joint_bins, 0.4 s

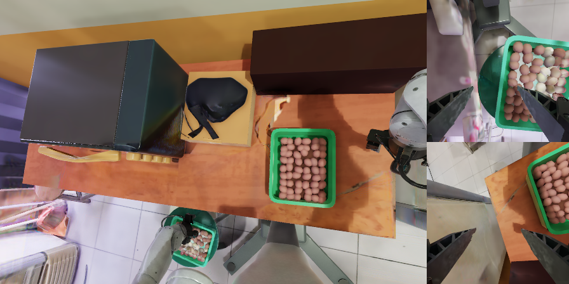R joints -117 67 103 -102 37 -42 69, 337 -271 217, -22 -21 -95, 36 89 -28, 81. L joints -37 39 94 -82 46 -9 -27, 10 448 -269, 2 -2 -100, -99 15 -3, 83. Camera 290 -6 855, 13 30 -95, 3 -95 -30

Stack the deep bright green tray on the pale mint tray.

128 128 128 128 128 128 128 255 118 124 142 135 142 126 131 255
